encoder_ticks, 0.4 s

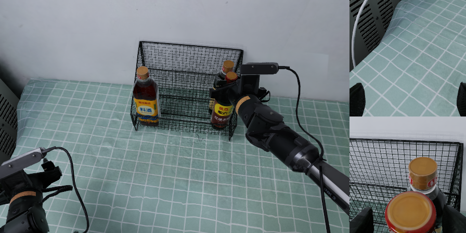R joints 34 93 -74 -66 23 78, 445 -66 288, 88 22 -43, 20 -97 -9, 56. L joints 38 30 -20 -4 26 5, 169 426 201, 65 53 -54, 60 -79 -6, 75. Camera -6 36 780, 54 6 -84, 10 -99 0
2439,3103,1208,1297,2308,2935,56,2477,2394,1826,2001,2343,2101,75

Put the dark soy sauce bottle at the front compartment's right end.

2430,3070,1222,1363,2297,2816,75,2477,2394,1826,2001,2343,2101,75
